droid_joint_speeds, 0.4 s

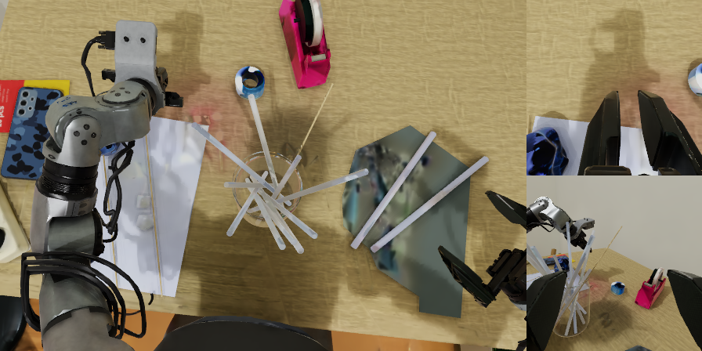R joints 36 -75 -25 -9 87 -34 68, 212 -226 270, 58 81 10, 81 -58 8, 78. L joints -64 44 -9 14 -87 70 54, 405 194 137, 68 6 -73, 6 -100 -2, 15. Camera 149 19 701, 20 -1 -98, 12 -99 4

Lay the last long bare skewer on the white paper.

[0.00, 0.00, 0.00, 0.00, 0.00, 0.00, 0.00, 0.04, -0.08, 0.01, 0.02, -0.09, 0.00, 0.00, -0.06, 0.80]
